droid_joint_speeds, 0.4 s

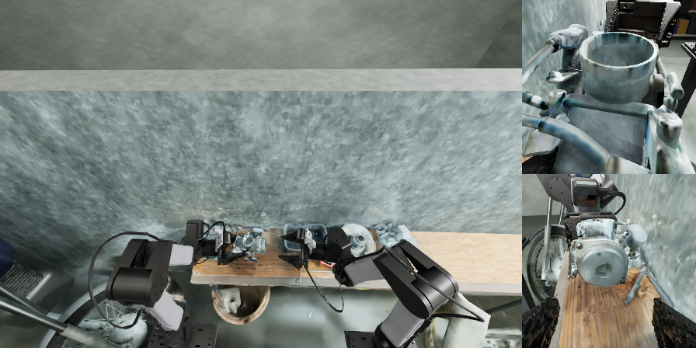R joints 31 101 27 63 -50 -9, 257 -8 128, 16 98 -13, 99 -16 2, 70. L joints -1 95 28 20 75 47, 266 140 95, 15 -97 -19, -99 -15 1, 54. Camera -88 40 869, 68 5 -73, 4 -100 -2

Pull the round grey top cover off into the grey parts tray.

[0.10, 0.22, 0.23, -0.01, -0.01, -0.01, 0.26, 0.00, 0.00, 0.00, 0.00, 0.00, 0.00, 0.85]
